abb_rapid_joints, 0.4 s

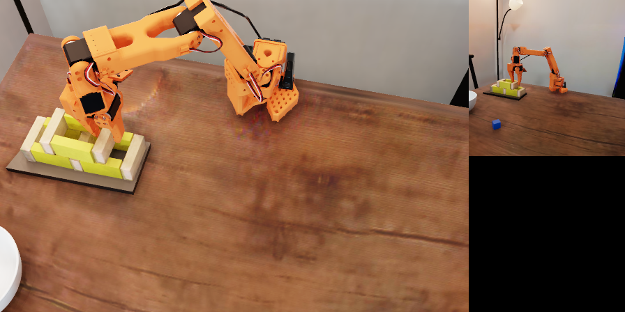R joints 53 27 -27 91 146, 140 -185 71, -2 1 -100, -3 -100 -1, 22. Camera 529 74 700, -52 -11 -84, -21 98 0
MoveAbsJ [53.4,26.9,-27.3,90.6,145.5], vmax, fine, tool0;
g_MoveTo 22.3;

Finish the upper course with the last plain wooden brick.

MoveAbsJ [52.7,23.0,-28.7,92.7,146.0], vmax, fine, tool0;
g_MoveTo 22.0;
